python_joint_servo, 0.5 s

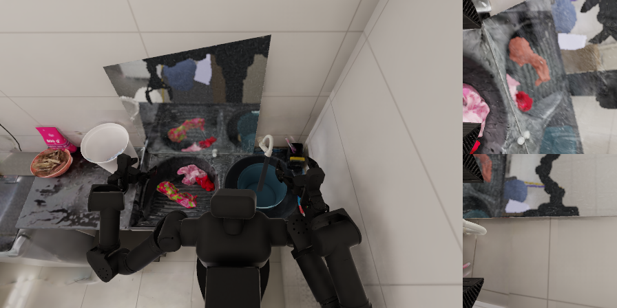R joints -92 -159 12 -159 -169 32 -9, 266 -229 470, 95 14 -27, 14 -99 0, 105. L joints 31 48 69 -137 54 70 -36, 377 441 217, 77 -30 -56, -38 -93 -3, 105. Camera -173 4 1275, 50 1 -87, 0 -100 0
right.servo_j([-1.598, -2.771, 0.215, -2.771, -2.947, 0.562, -0.164])
right.gripper.move(0.105)
left.servo_j([0.548, 0.846, 1.204, -2.391, 0.943, 1.229, -0.633])
left.gripper.move(0.105)

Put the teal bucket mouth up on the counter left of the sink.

left.servo_j([0.522, 0.852, 1.179, -2.455, 0.993, 1.267, -0.589])
left.gripper.move(0.096)
